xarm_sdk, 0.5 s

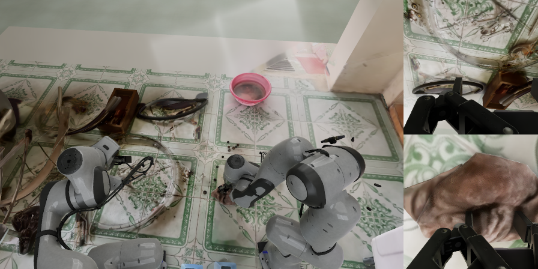R 325 -123 39, 4 0 -100, -38 92 -2, 59. L 351 363 392, 47 -2 -88, 1 100 -1, 88. Camera -125 32 1241, 56 -2 -83, -8 -100 -2
right.set_servo_cartesian([325.2, -122.8, 38.5, -178.9, 2.0, -157.5])
right.set_gripper_position(560)
left.set_servo_cartesian([351.1, 363.0, 391.8, -179.0, 27.8, -180.0])
left.set_gripper_position(846)

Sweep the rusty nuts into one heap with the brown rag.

right.set_servo_cartesian([218.0, -40.7, 26.4, -180.4, -0.2, -186.6])
right.set_gripper_position(554)
left.set_gripper_position(847)
